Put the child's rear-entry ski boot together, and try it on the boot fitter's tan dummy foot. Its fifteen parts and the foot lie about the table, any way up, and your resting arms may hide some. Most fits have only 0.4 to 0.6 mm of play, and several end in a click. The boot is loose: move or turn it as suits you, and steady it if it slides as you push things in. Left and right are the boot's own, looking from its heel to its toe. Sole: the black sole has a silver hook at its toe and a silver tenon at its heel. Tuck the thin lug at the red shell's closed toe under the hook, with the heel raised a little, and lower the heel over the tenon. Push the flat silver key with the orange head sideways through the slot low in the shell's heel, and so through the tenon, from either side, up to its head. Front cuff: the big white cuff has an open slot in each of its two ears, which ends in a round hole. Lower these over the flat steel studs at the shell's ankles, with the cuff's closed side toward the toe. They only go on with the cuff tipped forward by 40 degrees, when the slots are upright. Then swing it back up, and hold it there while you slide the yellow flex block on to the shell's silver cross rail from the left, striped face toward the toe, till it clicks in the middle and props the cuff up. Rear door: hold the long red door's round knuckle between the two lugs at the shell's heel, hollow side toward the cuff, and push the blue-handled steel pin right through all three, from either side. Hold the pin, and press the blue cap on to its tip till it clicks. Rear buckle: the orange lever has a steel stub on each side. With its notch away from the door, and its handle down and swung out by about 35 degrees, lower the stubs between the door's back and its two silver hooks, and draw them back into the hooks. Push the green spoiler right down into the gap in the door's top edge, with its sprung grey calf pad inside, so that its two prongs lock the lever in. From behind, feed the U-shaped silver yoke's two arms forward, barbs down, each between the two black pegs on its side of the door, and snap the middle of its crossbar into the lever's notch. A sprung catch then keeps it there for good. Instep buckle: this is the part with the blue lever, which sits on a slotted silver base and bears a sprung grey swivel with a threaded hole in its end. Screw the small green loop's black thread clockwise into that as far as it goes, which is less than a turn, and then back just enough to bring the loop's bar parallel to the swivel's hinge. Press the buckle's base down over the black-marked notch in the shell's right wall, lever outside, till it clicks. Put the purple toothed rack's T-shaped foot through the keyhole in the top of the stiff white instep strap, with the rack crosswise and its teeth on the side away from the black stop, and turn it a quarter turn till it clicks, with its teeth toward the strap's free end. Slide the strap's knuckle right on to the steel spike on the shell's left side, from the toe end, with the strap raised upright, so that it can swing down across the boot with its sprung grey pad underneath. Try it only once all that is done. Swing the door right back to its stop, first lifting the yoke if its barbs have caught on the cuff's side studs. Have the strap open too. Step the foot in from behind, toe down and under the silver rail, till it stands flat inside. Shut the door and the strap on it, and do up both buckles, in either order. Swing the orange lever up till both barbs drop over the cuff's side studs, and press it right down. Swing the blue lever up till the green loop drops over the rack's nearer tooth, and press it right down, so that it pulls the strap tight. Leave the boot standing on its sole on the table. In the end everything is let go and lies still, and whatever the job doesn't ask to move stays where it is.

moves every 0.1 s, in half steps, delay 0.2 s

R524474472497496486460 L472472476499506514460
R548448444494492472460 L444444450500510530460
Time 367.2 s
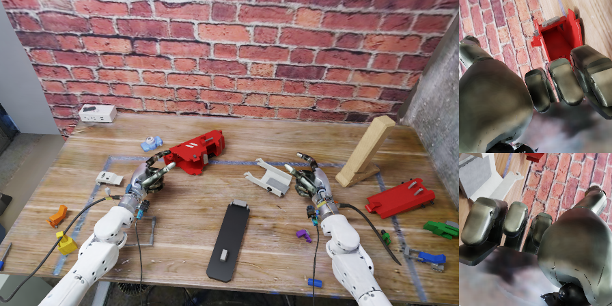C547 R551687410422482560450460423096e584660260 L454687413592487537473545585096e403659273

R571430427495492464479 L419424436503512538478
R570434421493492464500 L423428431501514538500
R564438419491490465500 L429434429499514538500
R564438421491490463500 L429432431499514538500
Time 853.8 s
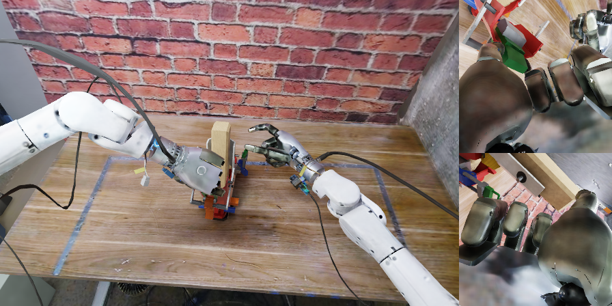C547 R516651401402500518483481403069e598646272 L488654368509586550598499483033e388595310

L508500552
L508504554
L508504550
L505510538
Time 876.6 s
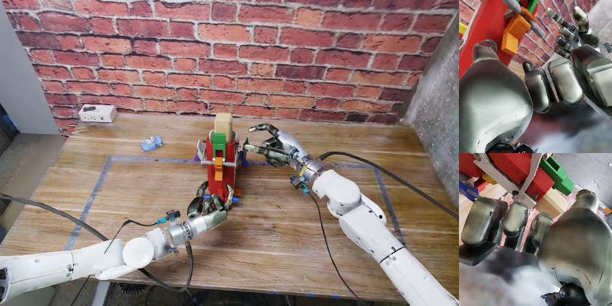C547 R516651401402500518483481403070e598646272 L491677384512483598599498487053e384628292

L504432500468502504500
L502428506470502504500
L503426518472500504500
L504428526472500504500
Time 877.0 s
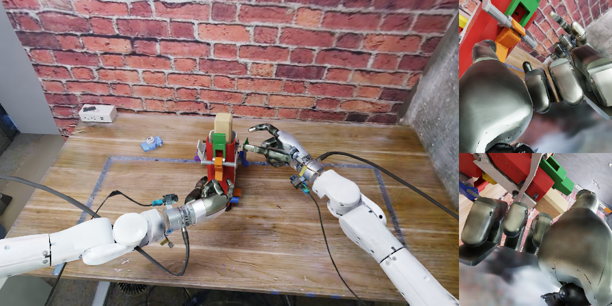C547 R516651401402500518483481403070e598646272 L491668384512510599599498488053e378616293

L505426536472502504500
L503426542472500504500
L506424548474500504500
L506426548474500504500
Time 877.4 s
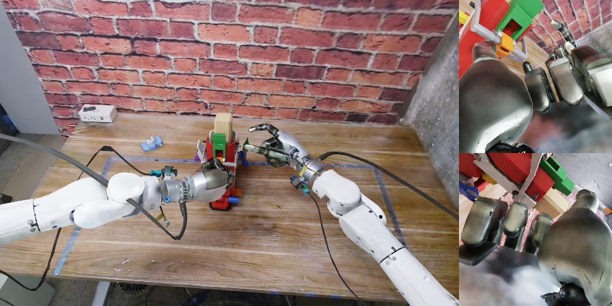C547 R516651401402500518483481403070e598646272 L492660387512531594599498489053e379607298

L504428550472500504500
L504428550470500504500
L503448536486500503500
L502468522
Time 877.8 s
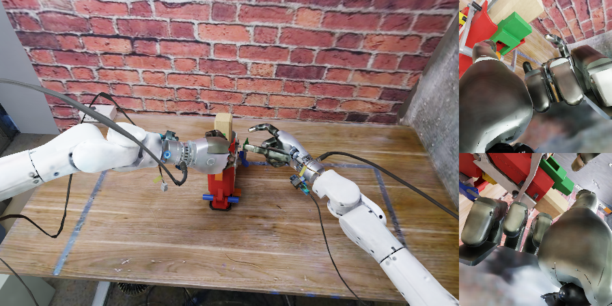C547 R516651401402500518483481403070e598646272 L493648395511553584599498489053e384598306

hold
hold
hold
hold
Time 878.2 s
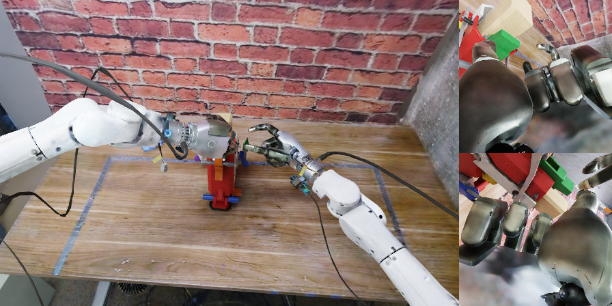C547 R516651401402500518483481403070e598646272 L493646397511553584599498489053e387596309

hold
L501512516498498500500
L504520528
L502518522
L503516518
L503514520
L503516520
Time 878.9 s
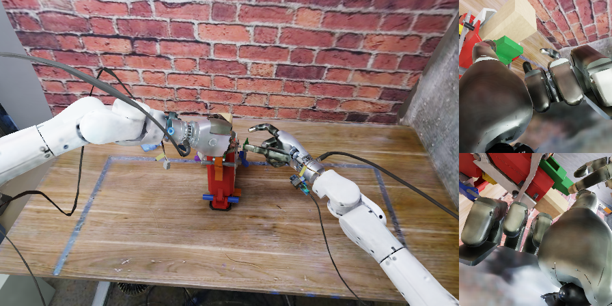C547 R516651401402500518483481403070e598646272 L493648401510553584599498489053e389596311

L503514516
L503510508
L502504504500500498486
L500502500500500498486
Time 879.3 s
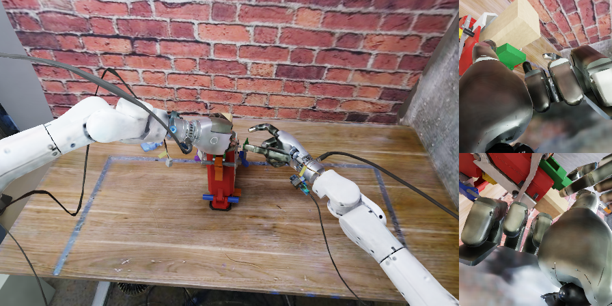C547 R516651401402500518483481403070e598646272 L494650405510553584599498489051e391597313

L500502500500500500460
L498502500500500500460
L498500500500500500469
L498500500500500500469
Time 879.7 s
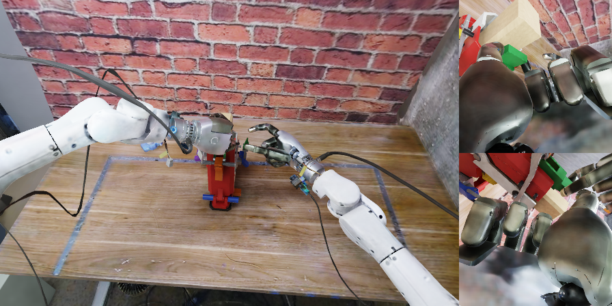C547 R516651401402500518483481403070e598646272 L494650405510553584599498489034e391597313

L498500500500500500469
L500506500
L500510500
L498512498
L498516496
L498520496
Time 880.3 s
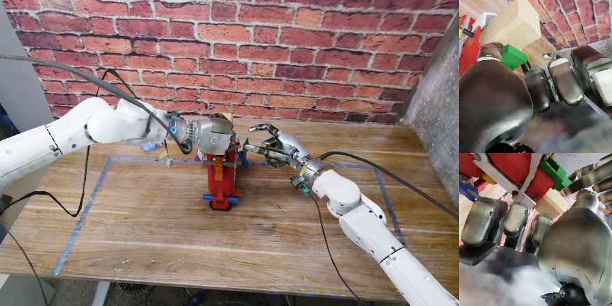C547 R516651401402500518483481403070e598646272 L494650405511553584599497489034e391598313

L498522494
L498520494
L498518494
L498516494
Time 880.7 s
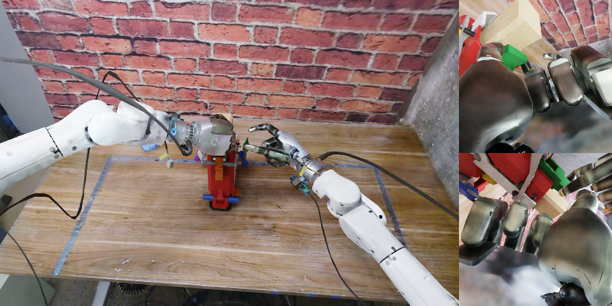C547 R516651401402500518483481403070e598646272 L494651405511552585599497489034e391598313

L498516494
L498516494
L498516494
L498516494
L498516494
L496516494
L498516494
L498516494
L498516494
L498516494
L498510498
L500504500
L500504498496500502527
L498502494498500500527
L498502494498500500524
L500498498500500500505
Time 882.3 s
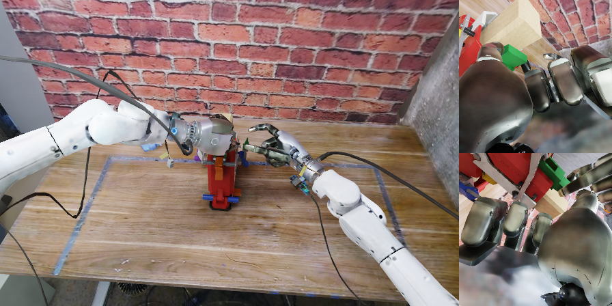C547 R516651401402500518483481403070e598646272 L494652404510553584599498489051e391598313

L500494502
L500494502
L502494502
L502494502
L502494502
L502494502
L502494502
L502494502
L502494502
L500496502
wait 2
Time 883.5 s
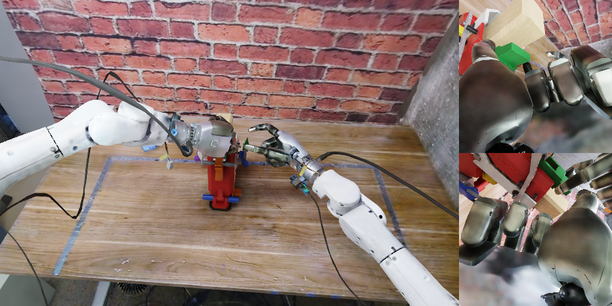C547 R516651401402500518483481403070e598646272 L494652404510554584599498489055e391598312

hold
R512512505500500494469 L499476480500498496500
R525524512501500490469 L497454460500498494500
R533530518503502488487 L494440450500498494500
R521518512501502492500 L494460468
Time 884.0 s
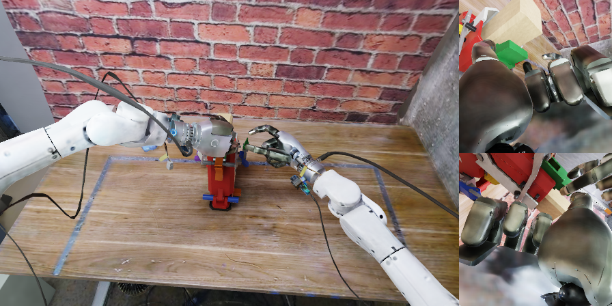C547 R518654401402503518482481403038e598646272 L494648400511554583599495490055e389597311

R525524514501500490500 L485470481499494486539
R538534519503500484500 L477476486494488472539
R550544526505502482500 L465478489490482469521
R550544526505502482500 L461484489486482469500
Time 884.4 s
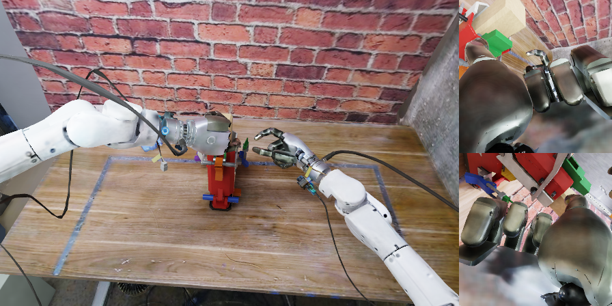C547 R525661405403513518480485403038e598644274 L492639395514554583598482496092e382596304

R546546527505502480500 L458488495482480471500
R542546527505502480500 L452492502480478471500
R532546528505500480500 L449496510478478476500
R524548528505500480500 L445502514478478478500
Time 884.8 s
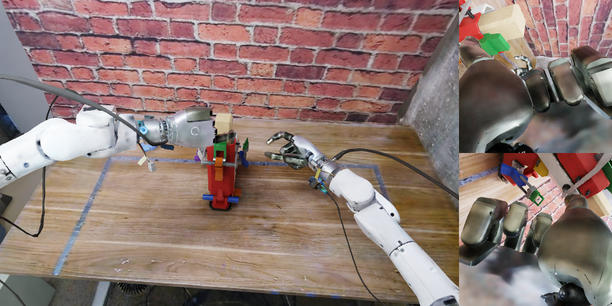C547 R533669409405525520477491403038e598643277 L486635394515560578593464510093e377598297

R508548529505502480500 L444506524476476478500
R496546530504502478500 L440510528476474478500
R482544529504500478500 L440516532476476480500
R476544530504500478500 L440522534474476480500
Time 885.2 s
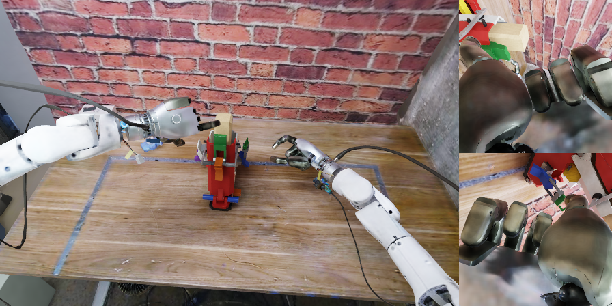C547 R537681415411541522475499403038e594642282 L475635398515571569581451533093e374598292

R472544528504500478500 L445528538474476480500
R470546528504500478500 L449532540474476480500e502520500
R466546529505500480500 L453538542474476480500e506524506
R462548529505500482500 L461540541474476480500
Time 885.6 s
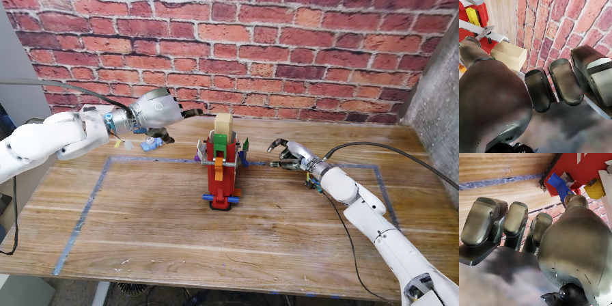C547 R534690419419553524475505403038e589642287 L466638405515579559568448552093e374599291

R454548527505500486500 L465546541472476480500
R450548528503500488500 L467546543474476480500
R463526517 L471552542474476480500
R478504508 L473556542474476480500
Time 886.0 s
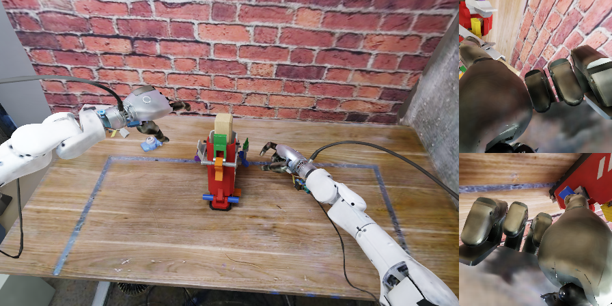C547 R526702424426562526475510404038e582643293 L459645414520586546548450573093e376604294

R494494504 L477558542475476482500
R498496502 L477560544473476482500
R496496502 L481562542474476480500
R498496502 L481562543474476480500
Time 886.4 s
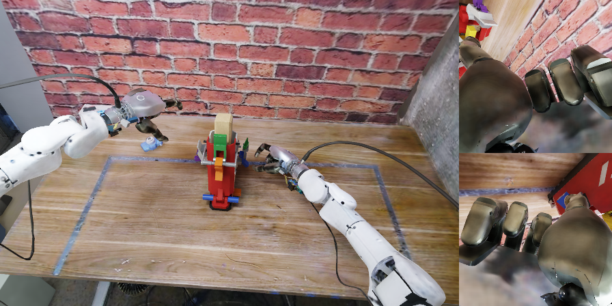C547 R525702425426562526475511404038e579643295 L454655423526590534528459587093e380608299

R498496502 L485566539474476480500
R498498500 L487564539474476478500
L491564537474476478500
L491562537476476478500
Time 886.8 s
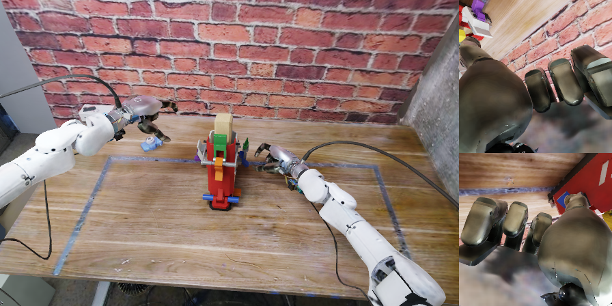C547 R525702425426562526475511404038e579643295 L451665432535590524507472596093e386613304

L497558534476478478500e544538525
L498558530476478478500
L506556528476478476500
L508556523476478476500
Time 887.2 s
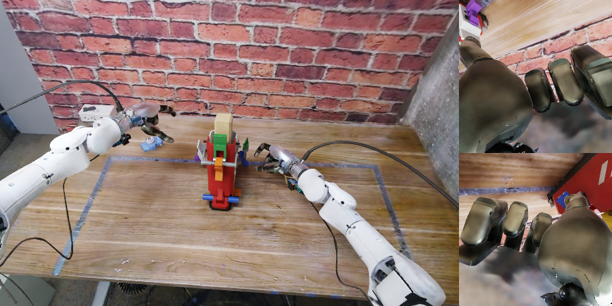C547 R525702425426562526476511404038e579643295 L451675439547587516488488599093e394618310

L516552521476478474500
L517548517476480474500
L513532507485488485500
L512526505489490485500
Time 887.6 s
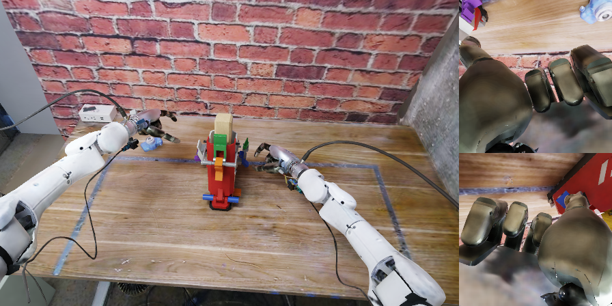C547 R525702425426562526476511404038e579643295 L453683442559580510475506597093e402622313

L515524507489488481500
L516530503487490481500
L510522499491494491500
L506516502493496492500
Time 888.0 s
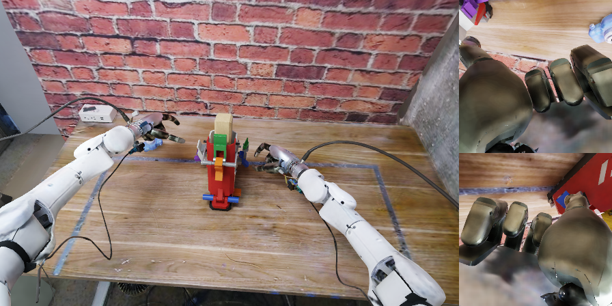C547 R525702425426562526476511404038e579643295 L456687444567574509470516594093e408625315

L508514501493494490500
L510516501493494488500
L510516501493494488500
L508518499491496489500
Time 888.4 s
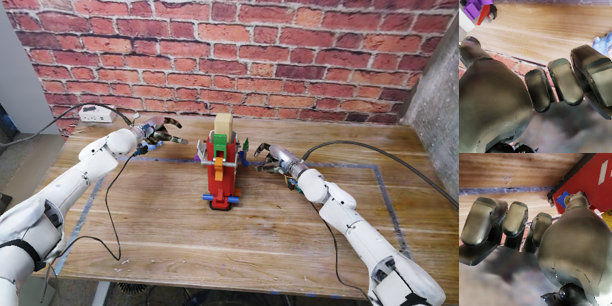C547 R525702425426562526476511404038e579643295 L458690444571569508468523592093e412626317

L510516499493496488500
L506508502496496494500
hold
hold
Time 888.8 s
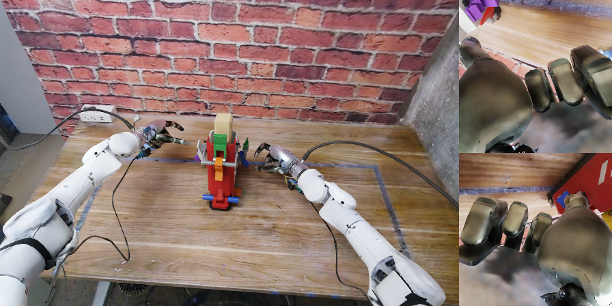C547 R525702425426562526476511404038e579643295 L459692444575566507467528590093e416627317

hold
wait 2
L516506499
L532512500
L548508496
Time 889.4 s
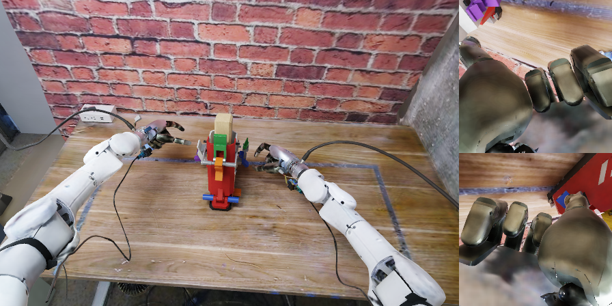C547 R525702425426562526476511404038e579643295 L461692445575566508466528590093e416627318

L552502494
L548492492
L548488492
R488506505 L545490491
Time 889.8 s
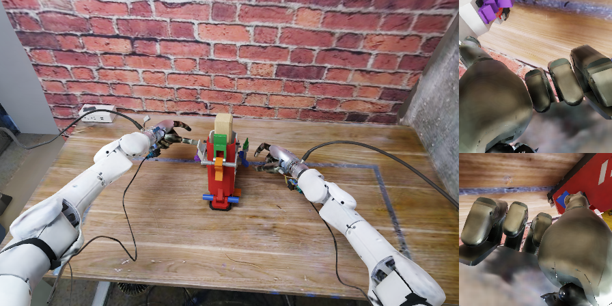C547 R525702425426562526476511404038e579643295 L469691445575566508466528590093e417627318

R478514508 L543494491
R469518508 L545498491
R465518509 L547502491
R467518508 L553508490
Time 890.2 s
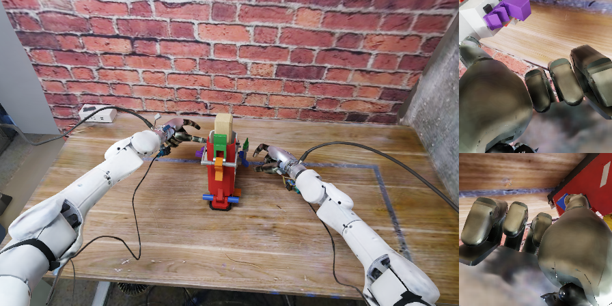C547 R522705426426562526475511404038e575643297 L478689444575566508466528590093e418628318

R469518508 L553512490
R477512508500500502495 L551518490
R484506505500500502495 L545522491
R492500503500500500495 L526518494
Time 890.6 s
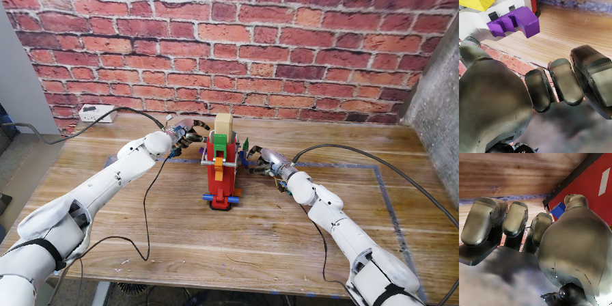C547 R517708427426562526475511404038e569642300 L487690443575565508467528590093e421629318

R496498502500500500495 L510512495
R498498500500500500495 L498508498
R502500500500500500495 L498506498
R500500500500500500495 L498506498
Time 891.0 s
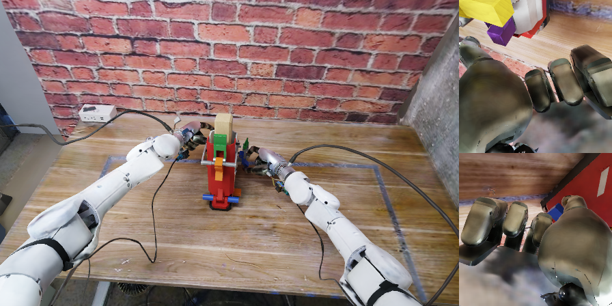C547 R516708428426562526475511404028e567642301 L490691442575565507467528590093e424629318

R502502500500500500495 L498506498
R502502500500500500495 L498506498
R502502500500500500495 L498506498
R502500500500500500495 L500504498
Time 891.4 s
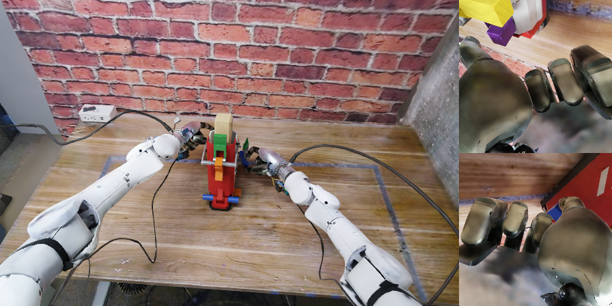C547 R516708428425561526475511404019e567642301 L490692442575565507467528590093e424629318

R502502500500500500495
R502502500500500500495
R502502500500500498495
R502500500500500498508 L474486498
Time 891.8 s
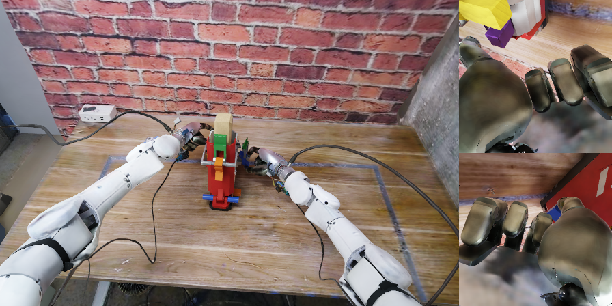C547 R516708428425561526475511404018e567642301 L490692442575566507467528590093e422629318

L448472496
L448474500
L450480498
L455484491
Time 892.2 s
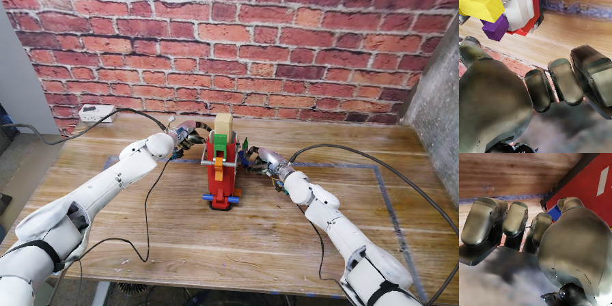C547 R516707428426562526475511404018e567642301 L483689442575566508466528590093e417629317

L447486492
L466490497
L477494494
L479494493
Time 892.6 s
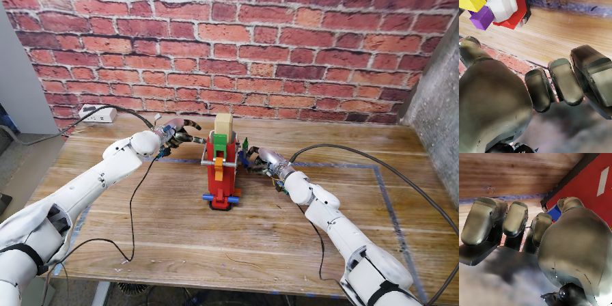C547 R516707428426562526475511404018e567642301 L475686440575566508466528590093e410628315

L473494494
L478494496
L484494497
L486494497
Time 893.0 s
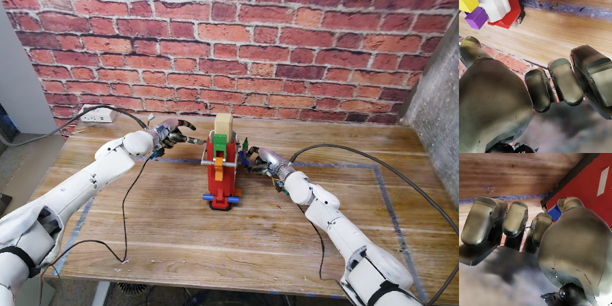C547 R516707428426562526475511404018e567642301 L471686439575566507466528590093e407628313

L486492497
L486492497
L488494497
L494496498
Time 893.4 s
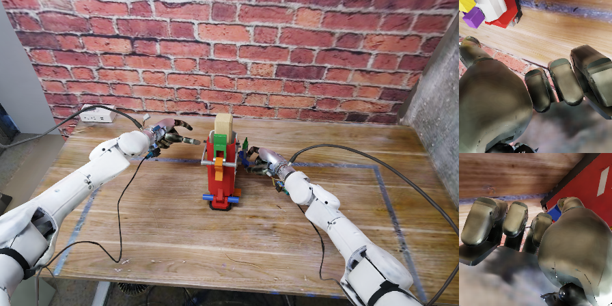C547 R516707428426562526475511404018e568642301 L468685438575566507466528590093e405627312

hold
hold
hold
hold
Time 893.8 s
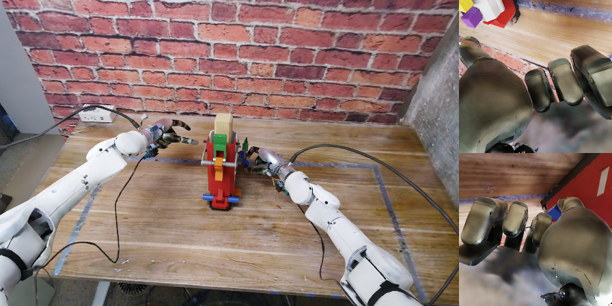C547 R516707428426562526475511404018e568642300 L467685438575566507467528590093e404627312

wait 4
R506498500497500488500
R510496499496500476500
R514492499498500470500
R516492497498500468500
R516490497498500468500
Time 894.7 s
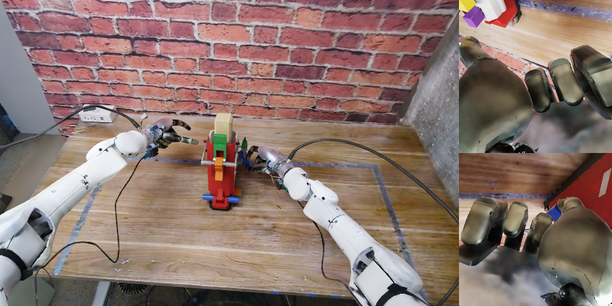C547 R518707428434571525477512404018e573641299 L467685438575566507467528590093e404627312

R514490497498500468500
R512488499498500468500
R512488499496500468500
R512488499496500468500
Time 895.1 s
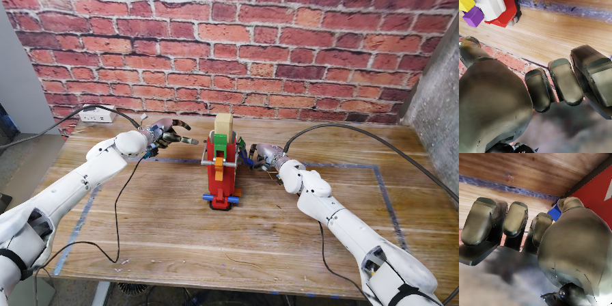C547 R521705427454586523480515403018e577639299 L467685438575566507467528590093e404627312

R512486499498500468500
R510486499498498468500
R510486501496498470500
R508484501496500470500
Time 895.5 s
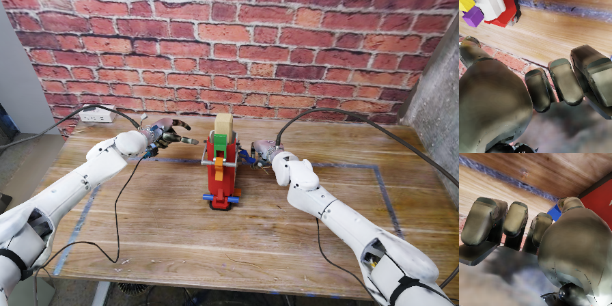C547 R523703427471593521483517403018e576636302 L467685438575566507467528590093e404627312

R508482501498500468500
R508476501498500468500
R508472501498500468500
R504464504498500472500
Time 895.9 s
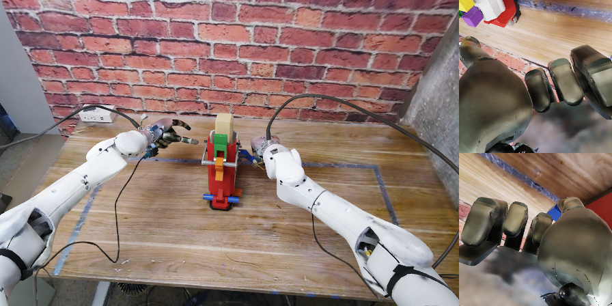C547 R525700426491598518487517402018e574631306 L467685438575566507467528590093e404627312

R498456506498500476500
R493450509500500478500
R487444513502498478500
R487454513505498486500
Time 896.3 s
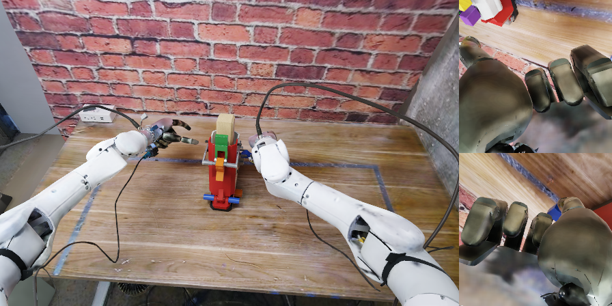C547 R526696425511598514490515402018e570626311 L467685438575566507467528590093e404627312

R489466515506498496500
R493476513
R493478513
R493480513
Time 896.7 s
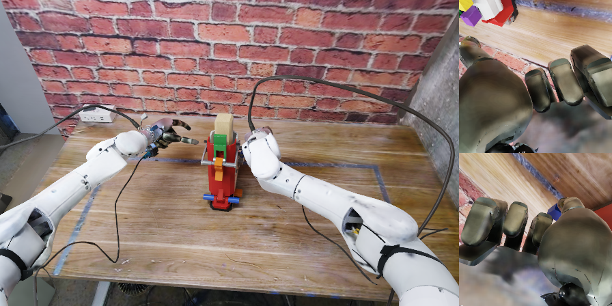C547 R526693425515598514491516402018e568623312 L467685438575566507467528590093e404627312

R495480512
R495480512
R493478513
R493478513
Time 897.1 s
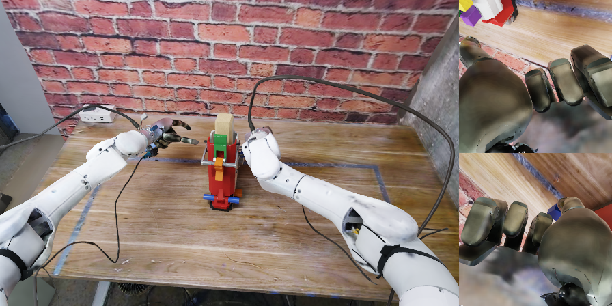C547 R526693425515598514490515402018e569624312 L467685438575566507467528590093e404627312

R493480513
R493480513
R493478513
R493478513
R497490508502500502500
R500500504502500506500
R500506502503500512500
R500512502503500518500
R500508502503500512500
R500510500503500512500
R496512500503500514500
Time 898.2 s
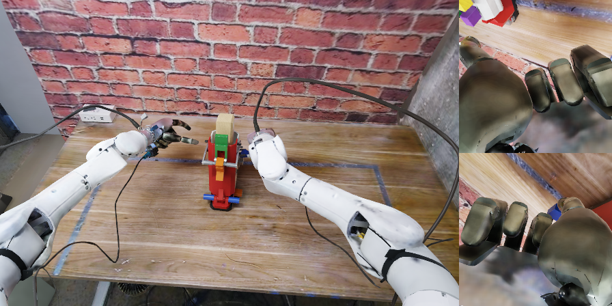C547 R526695426507599515489516402018e571626310 L467685438575566507467528590093e404627312

R498514500501500514500
R498516498501500516500
R496518498503498516500
R498518498503500514500
